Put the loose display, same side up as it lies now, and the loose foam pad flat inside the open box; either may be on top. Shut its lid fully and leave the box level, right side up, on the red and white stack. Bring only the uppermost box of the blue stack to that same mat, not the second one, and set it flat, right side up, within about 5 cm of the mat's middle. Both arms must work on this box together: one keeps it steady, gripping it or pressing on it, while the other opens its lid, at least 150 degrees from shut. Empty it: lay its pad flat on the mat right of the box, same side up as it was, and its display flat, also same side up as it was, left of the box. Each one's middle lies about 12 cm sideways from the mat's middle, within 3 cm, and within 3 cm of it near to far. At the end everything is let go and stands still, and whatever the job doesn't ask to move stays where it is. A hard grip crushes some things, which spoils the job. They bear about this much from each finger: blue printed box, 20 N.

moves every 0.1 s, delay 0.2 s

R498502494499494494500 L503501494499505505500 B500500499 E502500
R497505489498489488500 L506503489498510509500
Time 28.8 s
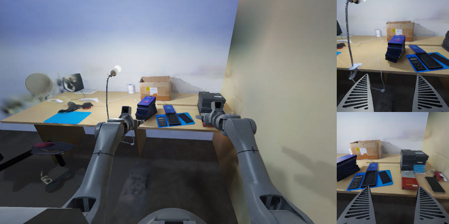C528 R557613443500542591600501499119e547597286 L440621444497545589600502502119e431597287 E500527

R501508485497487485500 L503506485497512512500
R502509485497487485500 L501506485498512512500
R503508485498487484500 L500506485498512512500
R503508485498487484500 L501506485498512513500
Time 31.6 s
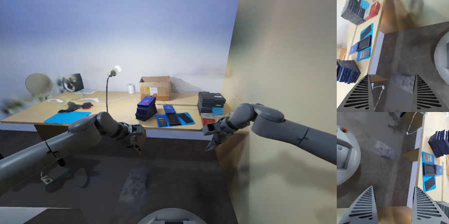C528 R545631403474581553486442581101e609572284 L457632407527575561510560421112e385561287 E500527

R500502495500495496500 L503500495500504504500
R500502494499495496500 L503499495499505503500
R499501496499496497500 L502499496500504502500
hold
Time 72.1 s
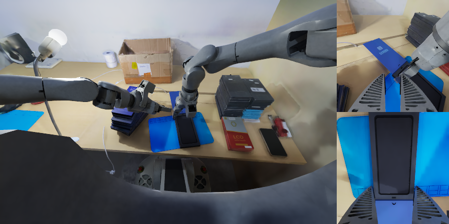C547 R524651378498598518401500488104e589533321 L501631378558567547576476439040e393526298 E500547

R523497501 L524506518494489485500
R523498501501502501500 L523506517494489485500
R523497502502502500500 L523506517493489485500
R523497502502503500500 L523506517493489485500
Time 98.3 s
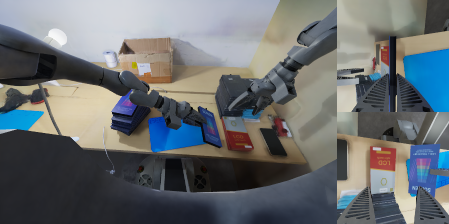C547 R589618359474596506404474500119e629517286 L546632351584554497446584502018e426523324 E500547

R498500498 L525494494
R498500499e499491501 L526498495
R498500499e499489501 L532500499
R498494507 L528500498
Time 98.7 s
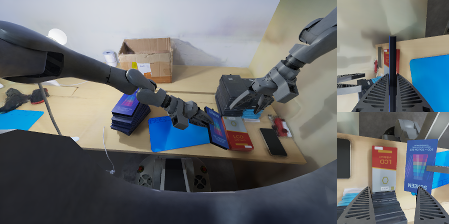C547 R589618358474596505403474500119e630517286 L554630349584555495445584504018e430523325 E500547

L528501497
L534500499
L528500498e516511502
L528501497e516512501
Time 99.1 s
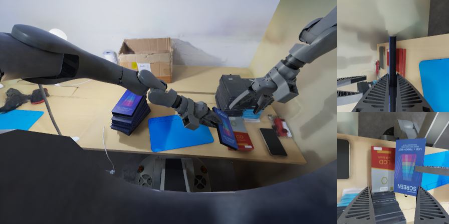C547 R589617359474596506404474500119e629515286 L566630348584555495445584504018e438525327 E500547

Re499490502 L528503497
Re499489502 L528501496
R500495506 L523502498
L519503499
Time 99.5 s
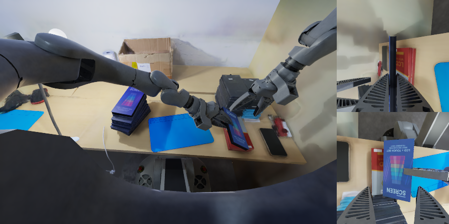C547 R589618359474596506404474500119e629513286 L577630348584555495445584504018e445529327 E500547

R501501498 L517503499
R501501498 L514502499
R501501498 L510501499
L505502500
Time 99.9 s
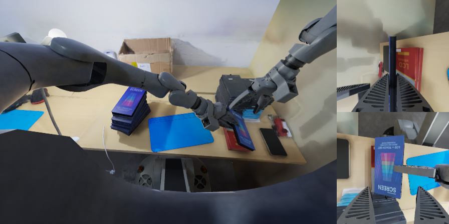C547 R589617359474596506403474500119e629512286 L584631347584555495445584504018e451531327 E500547

Re498491502 L503504501
Re498490502 L503505500
R499496505 L503505498
L502506498
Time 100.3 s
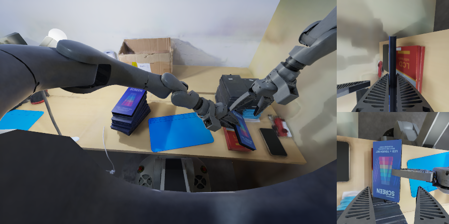C547 R589618359474596506404474500119e629511286 L585633349583555496445583503018e454532327 E500547

L501506498
L501503497
L501501497
L501500497
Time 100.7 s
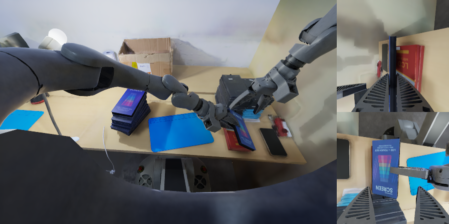C547 R589618359474596506403474500119e629510286 L586635349584555496445584503018e455533326 E500547

L501500497
L500500497
L500500497
L500500498
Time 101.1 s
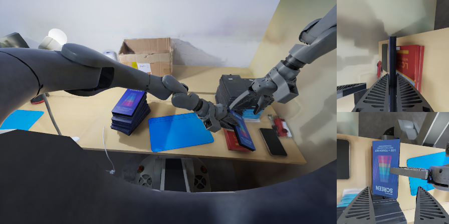C547 R589618359474596506403474500119e629509286 L586635349584555496445584503018e455533326 E500547

hold
hold
hold
L497501500500500500514
L494503500500500500514
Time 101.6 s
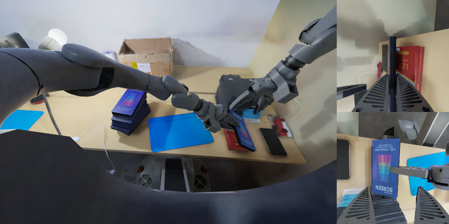C547 R589618359474596506403474500119e629509286 L586635348584554495446584503018e455533326 E500547

L492506500500500500509
L492508500
L492510500
L492510502
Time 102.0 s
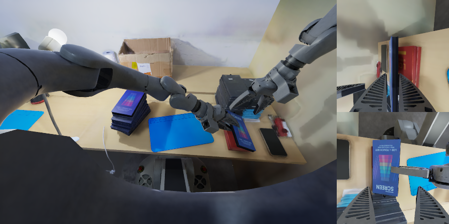C547 R589618359474596506403474500119e629509286 L584636348584554495446584503030e454534326 E500547

L492510502
L492510502
L491508501
L490506501
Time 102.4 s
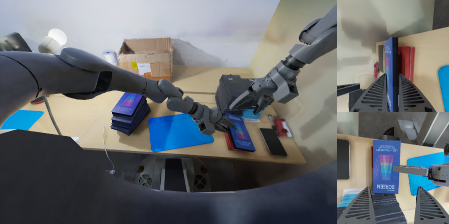C547 R589618359474596506403474500119e629509286 L581640348584554495446584504030e453536326 E500547

L489504501
L490502500
L492501501
L492500502
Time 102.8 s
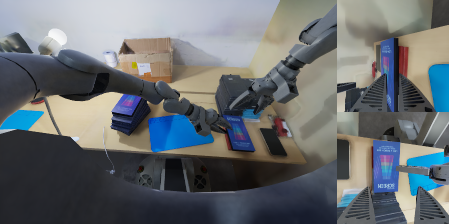C547 R589618359474596506403474500119e629509286 L577642348584554495446584503030e452536326 E500547

L492500502
L492500501
L494500501
L497500502
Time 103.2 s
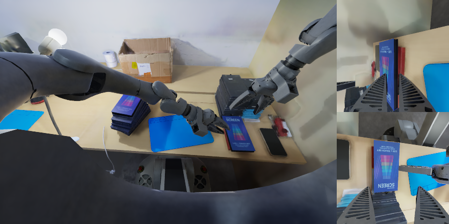C547 R589618359474596506403474500119e629509286 L574642348584554495446584503030e450536326 E500547

L499500502
hold
hold
L488490502500500501521
L477480503500500501521
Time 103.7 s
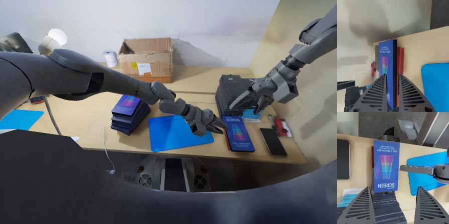C547 R589618359474596506403474500119e629509286 L573642349584554495446584503030e448535326 E500547

L472475505500500501511
L470478509502500502500
L468481513503500504500
L467484515504500505500
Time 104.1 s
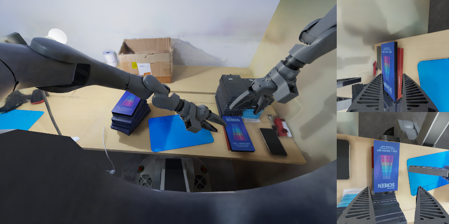C547 R589618359474596506403474500119e629509286 L565635349583555494445583504050e440529326 E500547

Re498493502 L467484515504500505500
Re498492502 L466485515504501505500
R500497504 L467485515505501505500
L467485515505501505500e478483493
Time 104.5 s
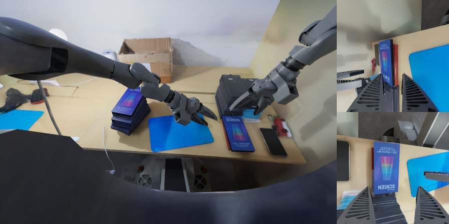C547 R589618359474596506403474500119e629508286 L553629354580560497440580508050e431521325 E500547

L467484514504501505500
L467485514504500505500
R487499501500502504490 L467485515504500505500
R474496503501504508490 L467485515504501505500
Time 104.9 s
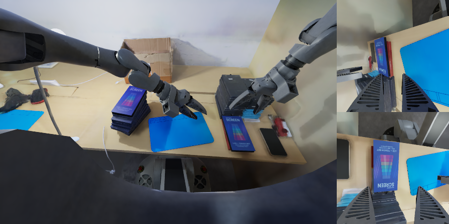C547 R589618359474596506404474500119e629508286 L540623359576565499435575514050e423513323 E500547

R467496503501505511494 L466484515504501505500
R465496502501505511487 L467485515504500505500
R464496502501506512487 L467485514504500505500
R463496503501506512494 L467485514504501506500
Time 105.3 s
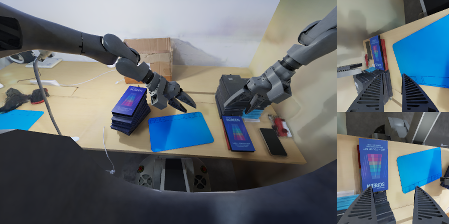C547 R579616360464593509407463504104e629509285 L527618365571570502431570519050e418506320 E500547

R477498502500503507500 L480490509503501504500
R476497502500503507487 L480490510503500503500e490495493
R467495503501505511487 L472489512504500504500e487494490
R463495503501506512495 L467487513504501505500
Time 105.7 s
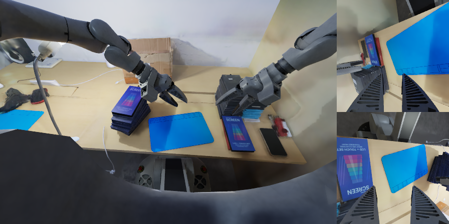C547 R567615361453587512413451510090e630511283 L517613369567574504427564523050e414501317 E500547

R477497502501504507500 L480490509502501503500
R477498503501503508488 L480490510503500503500
R468496504501504511487e500504499 L473489510504500504500
R463497503500506512493 L466487512504500505500
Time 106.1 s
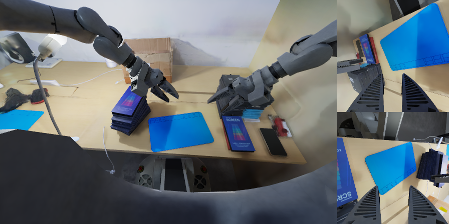C547 R555613363442580517421440514077e631514281 L507609373563577507424559526050e410498314 E500547

R478499501500504507500 L478493508502500503500
R477501500500503507485 L477494508502500502500
R469500503501504510485 L470494508503501503500
R463500503501505512494 L464493510503500503500
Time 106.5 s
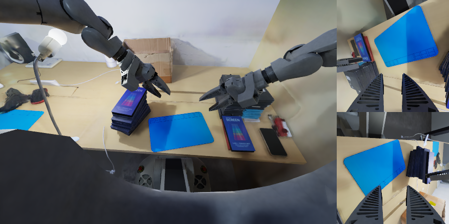C547 R543611364434572522431430517062e632516280 L496606376559580510421554529050e407495310 E500547

R477501501500504507500 L479495506e492502493
R477502501501502506500 L479497504501500501500
R468500504502501509500e495502513 L469502503
R463503503502500510500e493505517 L464501505501500501500
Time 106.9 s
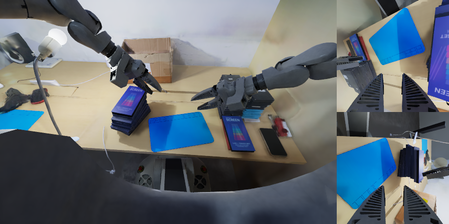C547 R532611366426562527441422520050e631519281 L486603379557581512420551532050e404494307 E500547

R478505500501500505500 L478499504
R477506501501500505500 L478499503500499501500
R468503505503500508500 L471500504501500501500
R464506504503500509500 L465501505502500501500
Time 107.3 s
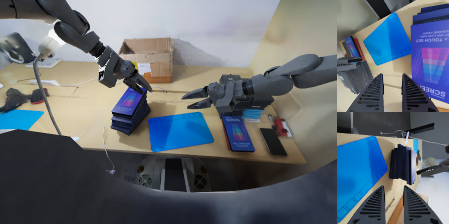C547 R520611368420553529450415517050e629521286 L474605380555582512419549533050e401495305 E500547

R477507501501500506500 L478500503
R477507501501500506500 L478500503
R469505506503500508500 L470501503501500501500
R464508504503500509500 L464502504
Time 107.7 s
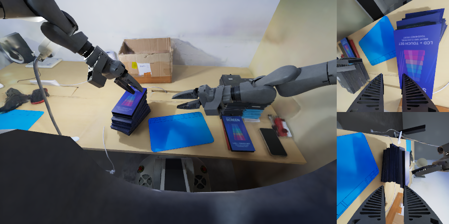C547 R509612370415543531459410513050e626526292 L463605381554583513419548534050e399495303 E500547

R477508501501500505500 L478501503
R476508501501500505500 L478501503501499501500
R468505506503500508500 L471503502
R466508503502500509500e479530512 L467502504501500501500
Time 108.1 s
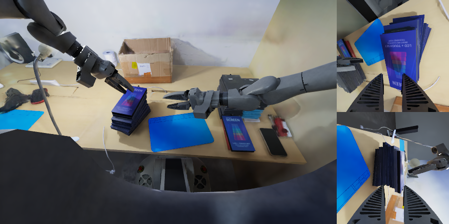C547 R498613372411533532469406510050e620532298 L452606382553584514418546535050e397496301 E500547

R476509500501500506500e485524507 L478500504
R482510499501500504500 L492498504
R481505501502499505500 L499499503
R481504501501499505500 L500499503
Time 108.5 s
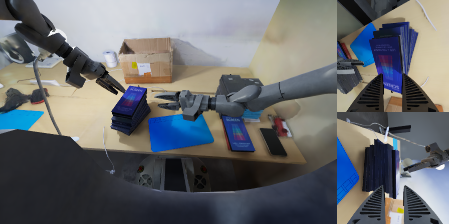C547 R487614374409522534478403506050e614541302 L442607382552584514418545535050e396496301 E500547

R485505500501500503500 L500499503
R488503500501500503500 L499499503
R490501501 L500499503
R491502501500500502500
